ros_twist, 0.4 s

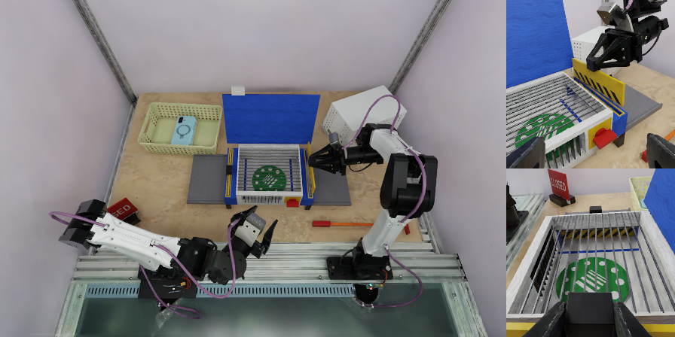R 301 -164 183, 0 98 -22, 100 -1 -6, 26. L 86 6 250, 80 -59 -14, -59 -81 -1, 60. Camera -166 25 949, 50 1 -87, 0 -100 -1

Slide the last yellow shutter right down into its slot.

right_twist: {linear: {x: 0.000, y: 0.000, z: 0.000}, angular: {x: 0.00, y: 0.00, z: 0.00}}
right_gripper: {position: 0.000}
left_twist: {linear: {x: 0.000, y: 0.000, z: 0.000}, angular: {x: 0.00, y: 0.00, z: 0.00}}
left_gripper: {position: 0.060}
